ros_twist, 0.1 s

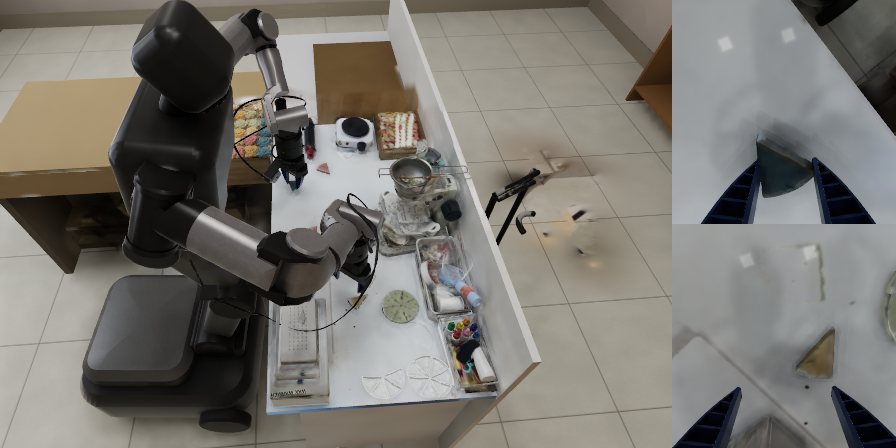R 360 -120 73, -1 0 -100, 79 -62 -1, 69. L 187 315 32, -1 0 -100, -80 60 1, 38. Camera 312 -739 1142, 2 62 -79, 100 -2 0

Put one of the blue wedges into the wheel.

right_twist: {linear: {x: 0.031, y: -0.032, z: 0.000}, angular: {x: 0.06, y: -0.04, z: -0.03}}
right_gripper: {position: 0.072}
left_twist: {linear: {x: 0.107, y: -0.190, z: 0.070}, angular: {x: -0.08, y: -0.05, z: -0.32}}
left_gripper: {position: 0.027}
